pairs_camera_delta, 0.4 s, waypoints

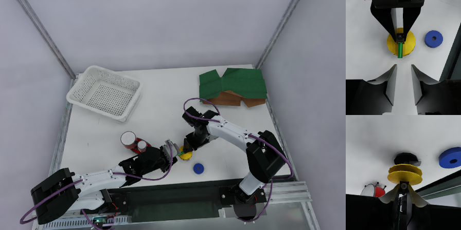R 68 165 924, -15 56 81, 49 76 -43, 17. L 8 194 889, 77 -17 61, 50 76 -42, 31. Camera 959, 0 -48 -88

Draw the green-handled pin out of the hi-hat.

R: position x=-5 y=+1 z=-2 rotation rx=-0.2 ry=-2.2 rz=+0.7 grip=-17 | L: position x=-4 y=-10 z=-8 rotation rx=+1.2 ry=+1.5 rz=-1.4 grip=-1
